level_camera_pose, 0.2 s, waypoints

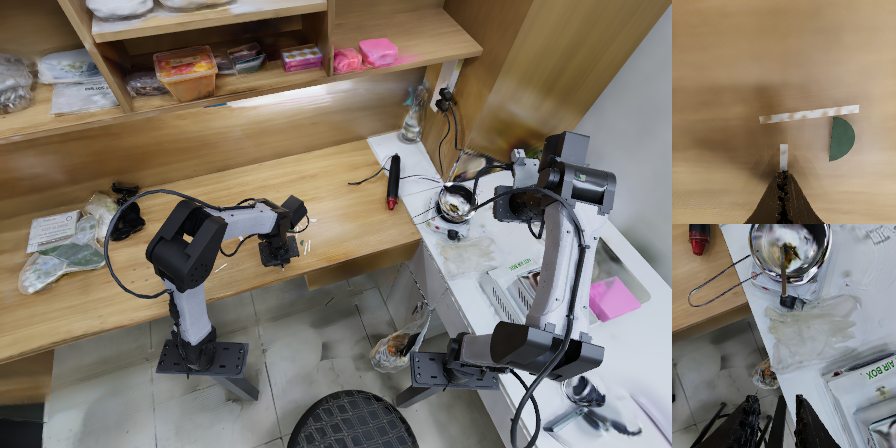R 371 595 431, 1 89 47, 100 3 -6, 20. L -134 903 451, -1 100 0, 96 1 27, 2. Camera 917, 2 84 55, 100 -3 0
R593649358501589547600503494020 L467726363499600500596501527002

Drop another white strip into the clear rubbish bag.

R593649358501588547600502494020 L468718365505599509596493526000
